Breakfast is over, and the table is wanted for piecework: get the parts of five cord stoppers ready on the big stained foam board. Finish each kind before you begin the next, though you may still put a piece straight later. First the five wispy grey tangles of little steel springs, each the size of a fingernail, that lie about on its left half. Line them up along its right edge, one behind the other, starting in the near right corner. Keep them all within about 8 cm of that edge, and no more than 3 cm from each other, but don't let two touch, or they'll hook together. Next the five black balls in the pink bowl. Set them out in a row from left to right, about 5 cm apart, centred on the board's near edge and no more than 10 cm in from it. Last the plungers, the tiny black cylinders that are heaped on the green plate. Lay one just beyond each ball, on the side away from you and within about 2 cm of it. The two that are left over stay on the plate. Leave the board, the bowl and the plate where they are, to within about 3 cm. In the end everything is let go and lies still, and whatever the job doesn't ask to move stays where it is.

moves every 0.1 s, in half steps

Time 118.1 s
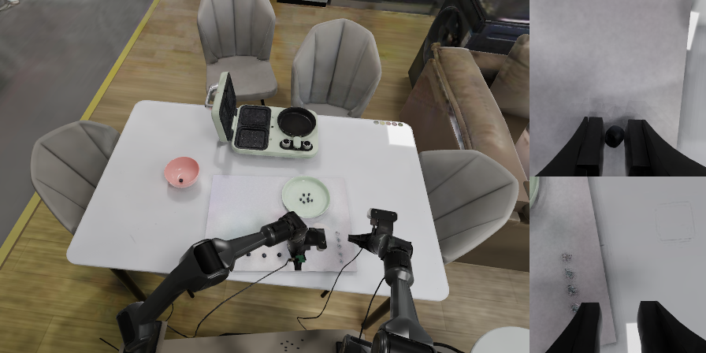C556 R585723345510588546598500480023 L534751343519598501499501400012

L493522495
L495520494
L495518494
L495518494
L495516494
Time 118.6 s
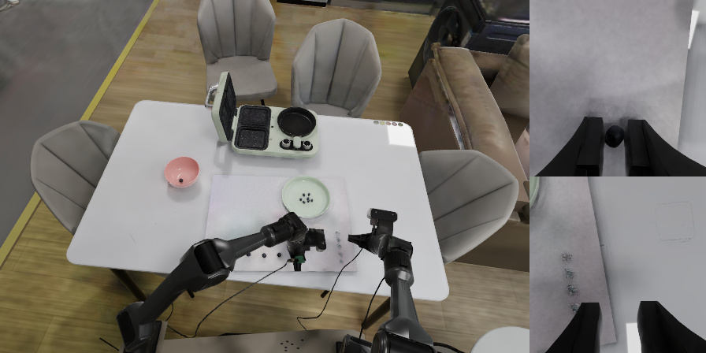C556 R585723345510588546598500480023 L533752343518598501499501400012

L497512494
L500506496
hold
hold
hold
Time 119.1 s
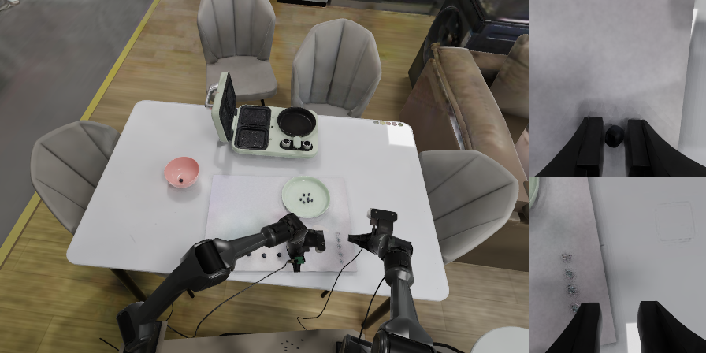C556 R585723345510588546598500480023 L533753342517599500499500400012

L500500498500500500514
L500500498500500500510
hold
hold
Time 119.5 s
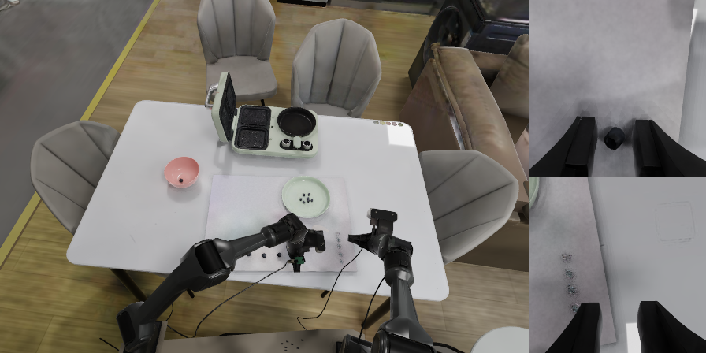C556 R585723345510588546598500480023 L533753342517599500499500400023

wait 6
L500486500
L500476500
L490454505500500500519
L481434512500500500519
L451432535502496500510
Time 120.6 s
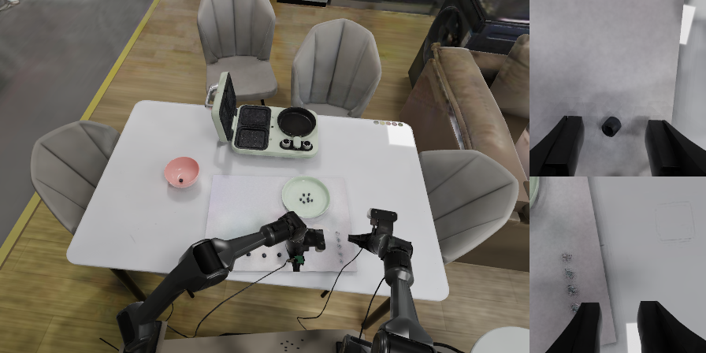C556 R585723345510588546598500480023 L531749342516599499499499400041

L425440557502492500500
L387460581502480500500
L364476595500470500500
L355484602500458498500
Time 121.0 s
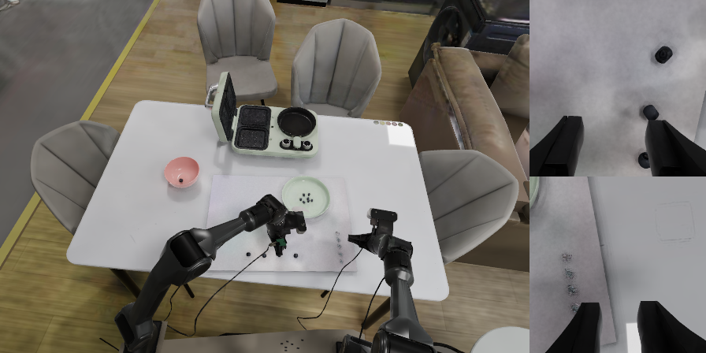C556 R585723345510588546598500480023 L514742353516599501511499401041

L355484604502452496500
L355486604504446496500
L355486604504442496500
L357488601502438496500
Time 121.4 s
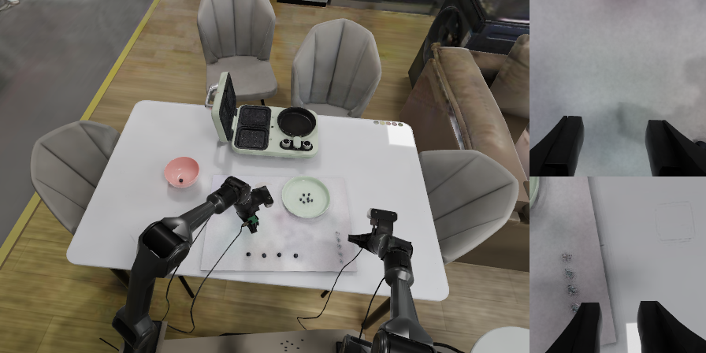C556 R585723345510588546598500480023 L490740370517598508539501408041

L354488600502434496500
L352484600502434496500
L350482600502434496500
L350478600502436498500
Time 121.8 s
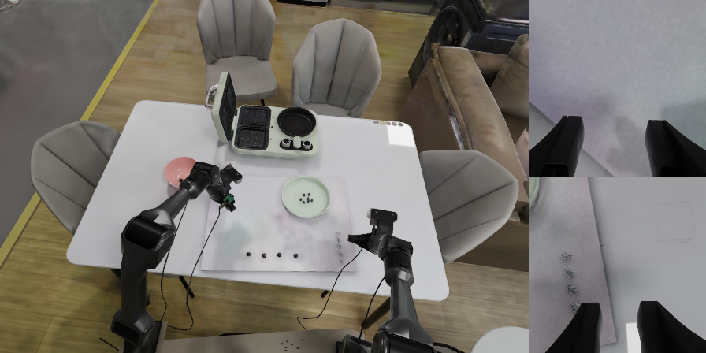C556 R585723345510588546598500480023 L467737386515598515569501428041

L351474602502440498500
L350484596498446498500
L350490592496450500500
L361498583500460500500
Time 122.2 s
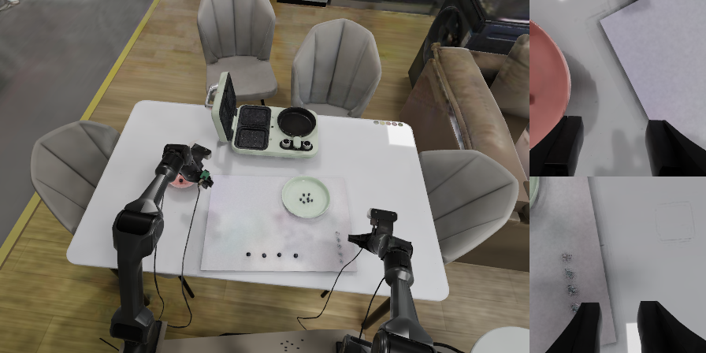C556 R585723345510588546598500480023 L445733402512597521587499452041

L374500576502466500500
L393508562504480502500
L410512552504488502500
L435522538
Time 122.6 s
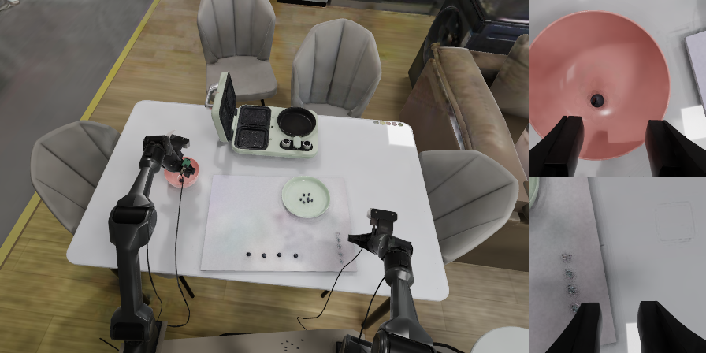C556 R585723345510588546598500480023 L428735413509597524593500463041

L454528526500500502500
L475528514
L487522509498500500500
L491510509
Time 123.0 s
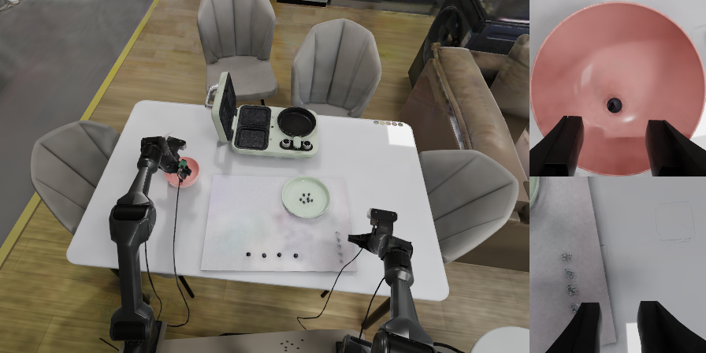C556 R585723345510588546598500480023 L425740414509597522593500463041

L493500509
L493496509
L493492507
L493492507
L493494507
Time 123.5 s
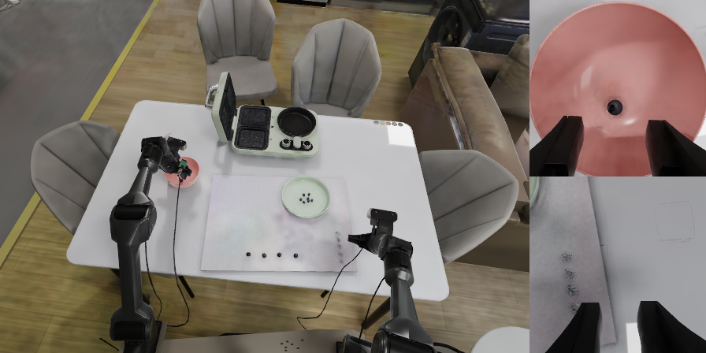C556 R585723345510588546598500480023 L425741414509597522593500463041

L495494507
L496496502
L496500500
hold
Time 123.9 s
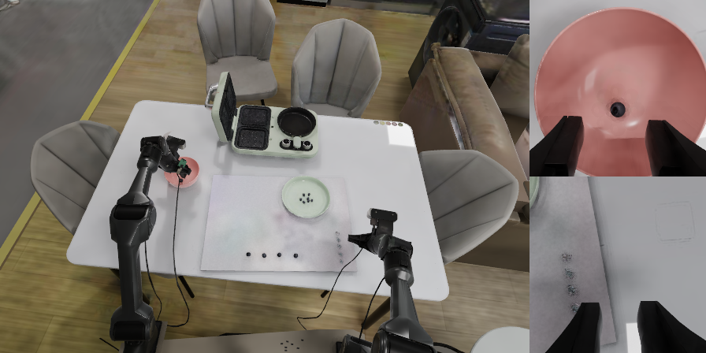C556 R585723345510588546598500480023 L424740415509597523593500463041

hold
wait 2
L502514500498502500495
L504528502498502500495
L506550501496502500494
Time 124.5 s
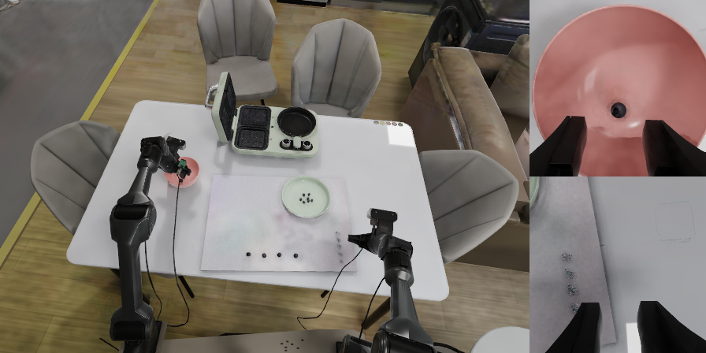C556 R585723345510588546598500480023 L424742415509597522593500463036

L508566501496500500494
L508562501496500500494
L506552503498500500495
L509536505
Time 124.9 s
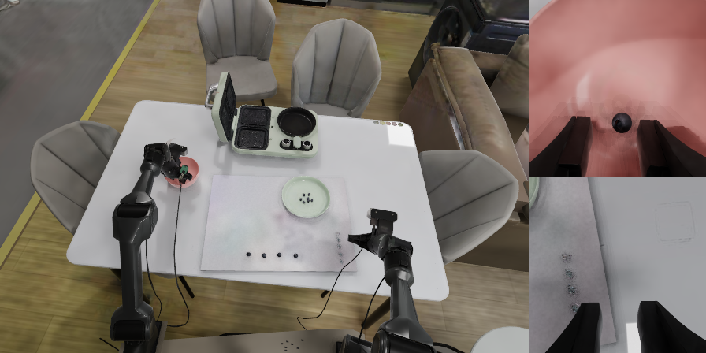C556 R585723345510588546598500480023 L424751416509597521593500463029

L511528505
L510518501
L508512499
L508510497
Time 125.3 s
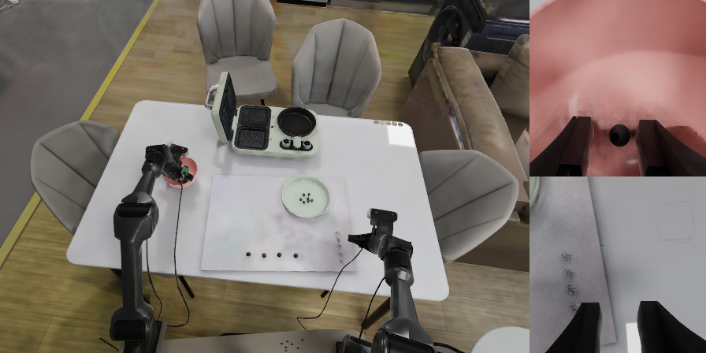C556 R585723345510588546598500480023 L424753416509597521593500463028

L508510497
L508508497498502500495
L508508497498502500495
L508508497498502500494
L506506497498502500494
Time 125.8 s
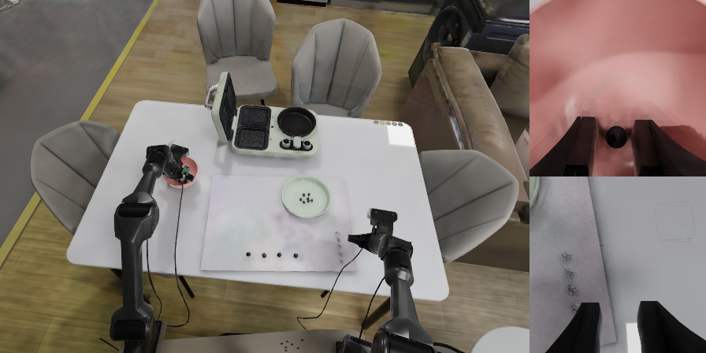C556 R585723345510588546598500480023 L425753416509597521593500463021

L502506498498500500494
L500504498498500500494
L498504498500500500494
L498502498500500500494
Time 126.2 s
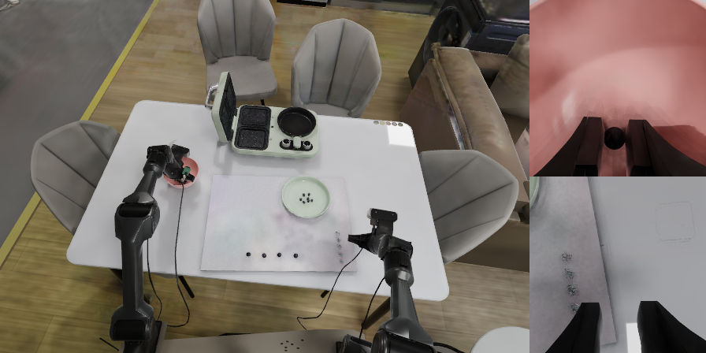C556 R585723345510588546598500480023 L425753416509597521593500462013

L498502498498500500495
L498502498498500500495
L498502498500500500495
L498502498500500500507
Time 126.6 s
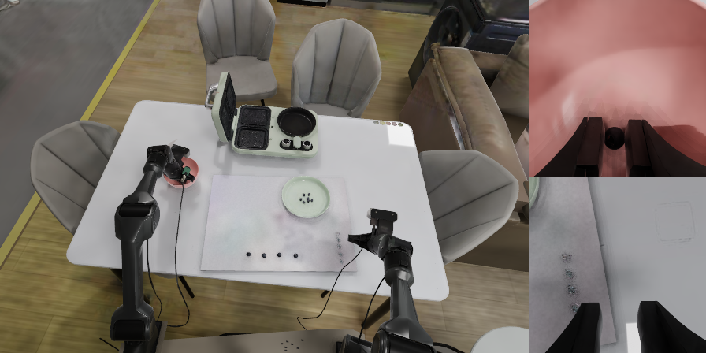C556 R585723345510588546598500480023 L425753416509597521593500462013

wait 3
L500490498
L500478498
L502444496
L501412494
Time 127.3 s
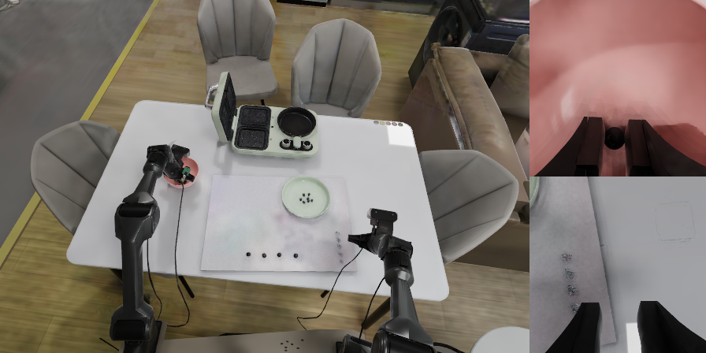C556 R585723345510588546598500480023 L425752415509598519592499462013

L515392491506500501500
L525384490512498501500
L552404475510502501500
L576434457502508500500
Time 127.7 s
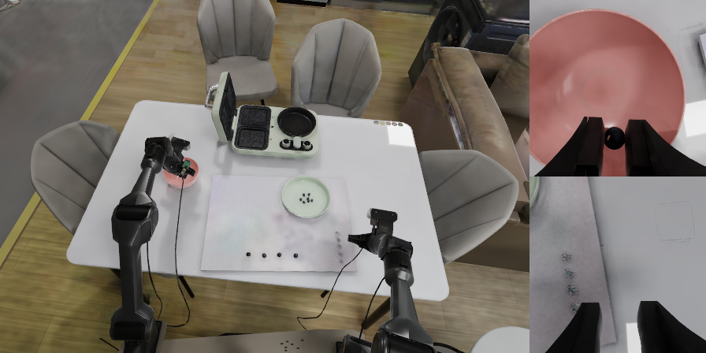C556 R585723345510588546598500480023 L430739413510597521592499461013

L609466436498520500500
L630482424500526502500
L643488421504534502500
L648488424508538499500
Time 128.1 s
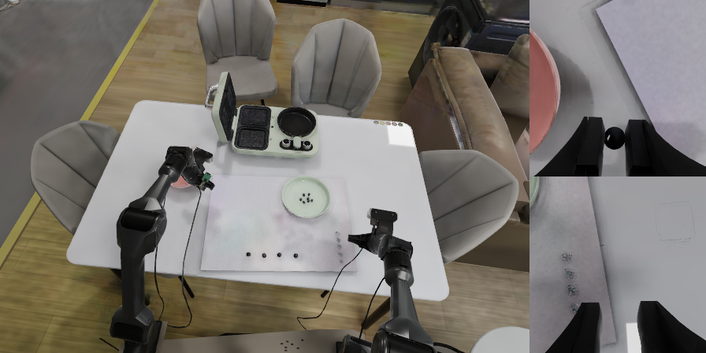C556 R585723345510588546598500480023 L450739399512598515585498447013

L648488424508544499500
L648490422508548497500
L649490420508550497500
L651492418508552495500
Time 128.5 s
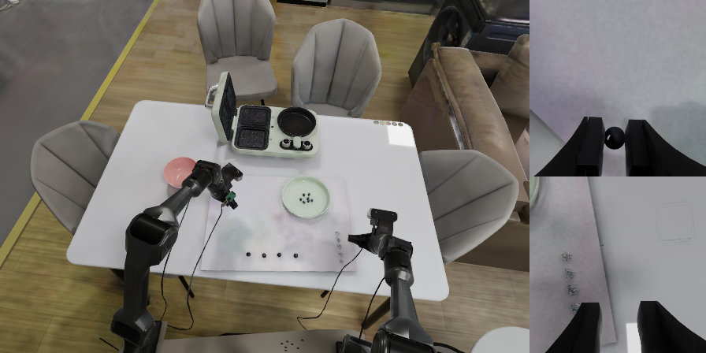C556 R585723345510588546598500480023 L474740385516598513567499426013

L651490418506552495500
L653490418506552495500
L653488416506550495500
L655486416506548495500
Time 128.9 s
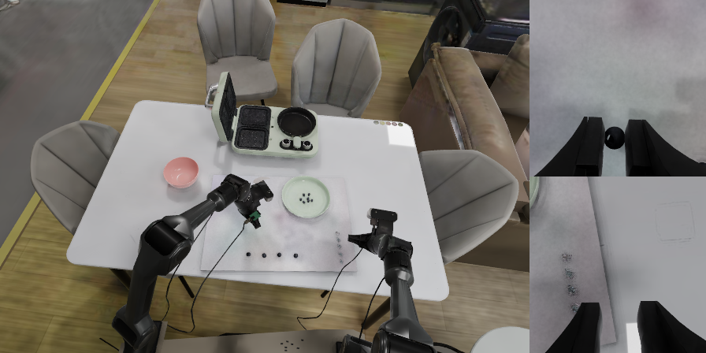C556 R585723345510588546598500480023 L494740372520598509546499411013

L655488416504546496500
L653490412502544496500
L647492412500538498500
L643494413500534498500
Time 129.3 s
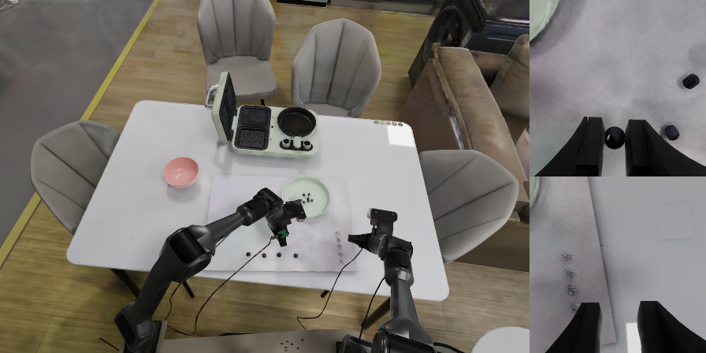C556 R585723345510588546598500480023 L522741356523597504519499402013

L627498420500524498500
L614498429502516496500
L591506445504506496500
L576510457504502496500
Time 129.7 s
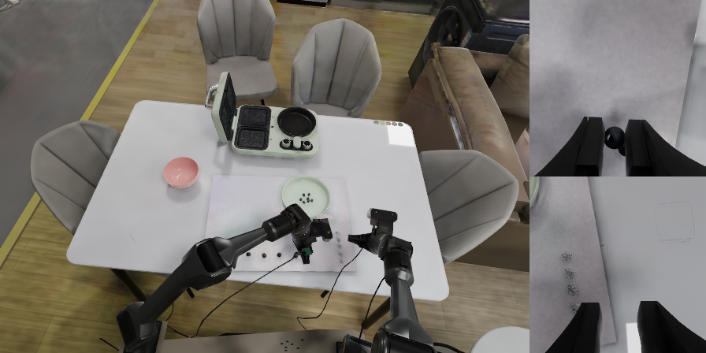C556 R585723345510588546598500480023 L540745345524597501509499400013

L552516473
L537518485
L522510496502496498500
L518500502
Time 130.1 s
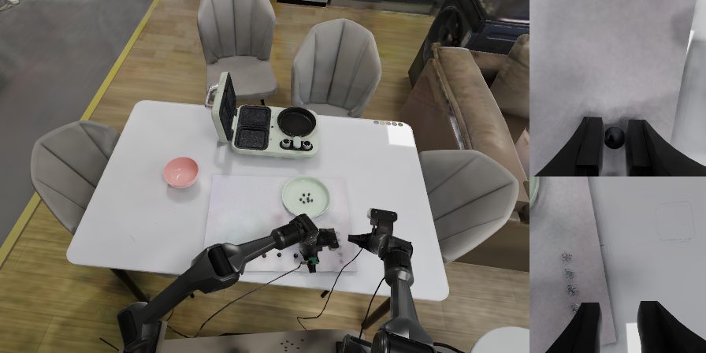C556 R585723345510588546598500480023 L544753341522598500509498400013

L514486505504498496500
L514476505505498493500
L514474505505498493500
L512474503504498496500
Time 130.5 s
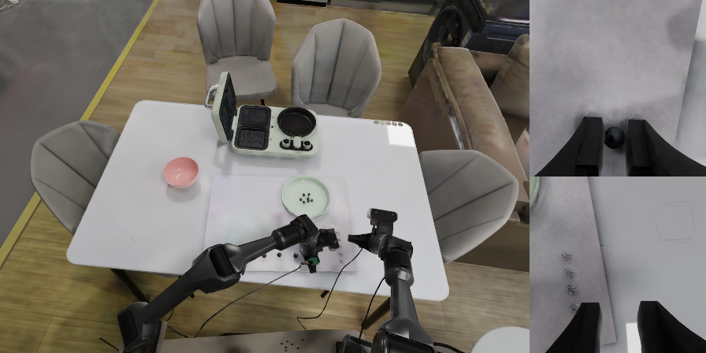C556 R585723345510588546598500480023 L544753342522598500509498400013

L512474503504500496500
L510474503504500496500
L506478501
L504484500
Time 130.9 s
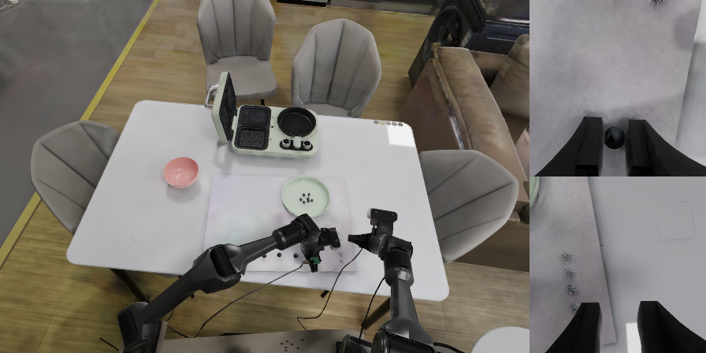C556 R585723345510588546598500480023 L545752342523597501509499400013

L502488500
L502490500
L502492500
L500492500
L500494502
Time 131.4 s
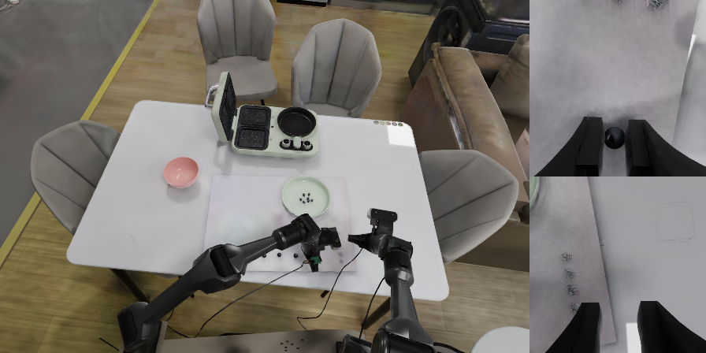C556 R585723345510588546598500480023 L545751342524597501510499400013

hold
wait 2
L500512500
L500522500
L500526500
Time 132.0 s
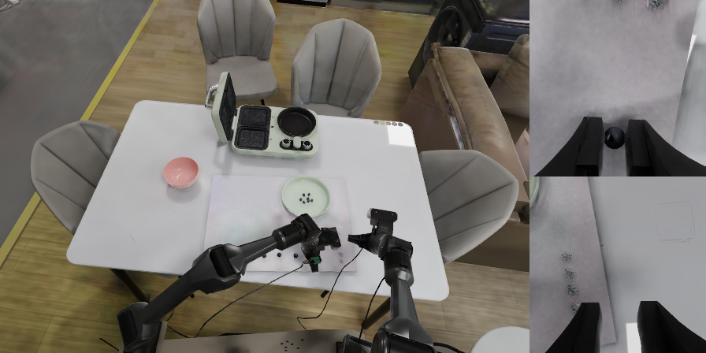C556 R585723345510588546598500480023 L545752342524597501510499400013

L502528502
L502520502
L502516502
L502516500
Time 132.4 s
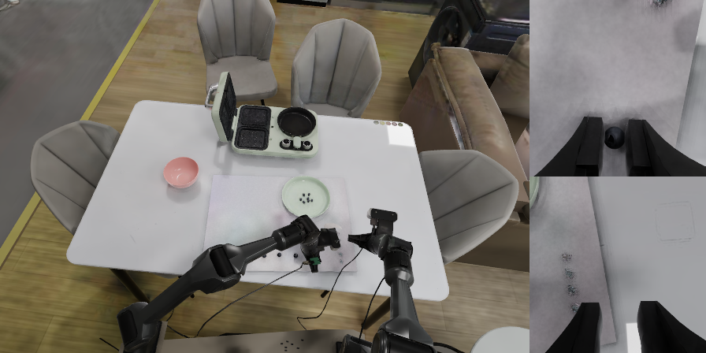C556 R585723345510588546598500480023 L545753342524597502510499400013

L500514500
L500514500
L500514500
L502512500
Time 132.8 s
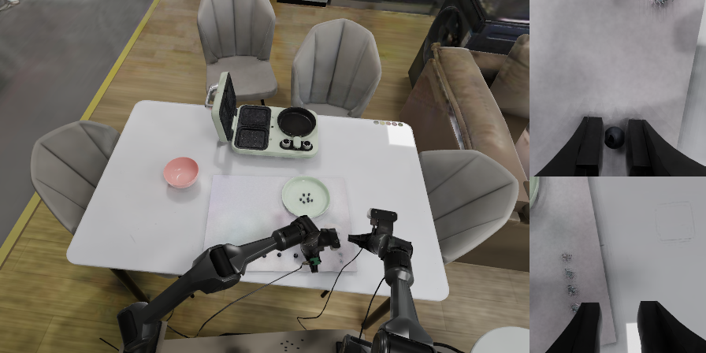C556 R585723345510588546598500480023 L546753342524597502510500401013

L500510500
L500508500
L500508500
L500506500
L500506500
L500506500
L500506500
L500506500
L500504500
L500504500
L500504500
L500504500
L500504500500500500514
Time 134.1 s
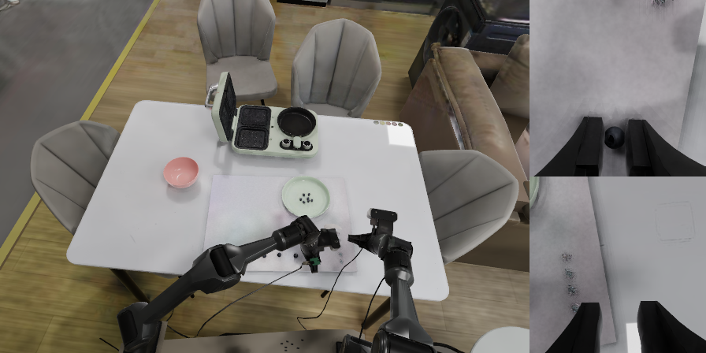C556 R585723345510588546598500480023 L546753342524597502510500400013

L500504500500500500510
L500500498500500500505
L498500496
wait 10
L498492496
L498482496
L490460497
L484436497500500498500
